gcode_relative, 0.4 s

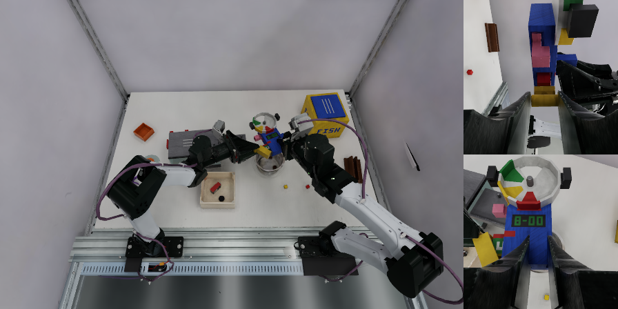R 303 -140 256, 88 40 -24, 41 -91 0, 16. L 290 -50 222, 42 -91 1, 0 1 100, 29. Camera -177 15 966, 51 2 -86, 0 -100 -2

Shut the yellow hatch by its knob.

T1 G91 G1 X0.5 Y0.5 Z0.0 A0.0 B0.0 C-0.1 S0.0
T2 G91 G1 X12.3 Y-5.8 Z0.2 A0.1 B0.0 C0.1 S0.0
